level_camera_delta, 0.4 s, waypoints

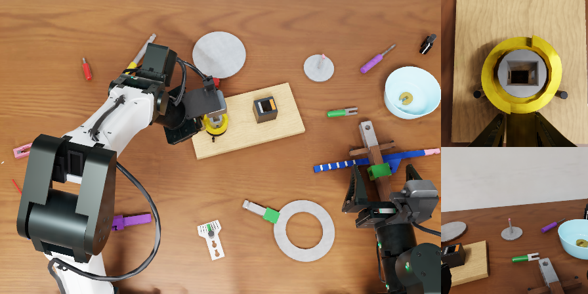R 274 717 207, -4 9 100, 99 11 3, 93. L -48 848 350, 47 87 13, 27 0 -96, 21. Camera 898, 0 94 33, 100 0 0

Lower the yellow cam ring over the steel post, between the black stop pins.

R500500500500500500500 L500510501500500500479
